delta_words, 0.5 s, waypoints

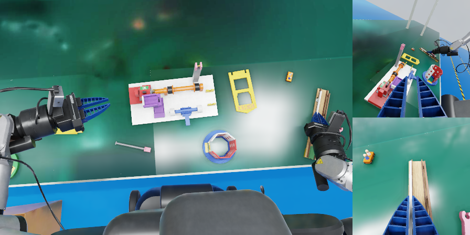R 547 1039 166, 20 63 75, 97 0 -26, 5. L -213 791 162, 93 19 32, 37 -40 -84, 17. Camera 1071, 0 99 15, 100 0 0

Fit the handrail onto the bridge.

R tipaway 1 ccw 1 tipright 1 open 22 L near 1 tipaway 0 close 1
